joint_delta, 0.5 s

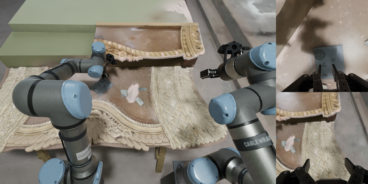R joints -71 -53 -112 -78 82 17, 370 -384 423, 48 1 -88, 0 -100 -1, 88. L joints -92 -114 -99 -50 97 45, 630 209 97, 13 12 -99, -72 -67 -17, 30. Camera -83 -32 984, 55 -2 -84, -1 -100 2

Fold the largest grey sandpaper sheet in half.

L494605445450500494510
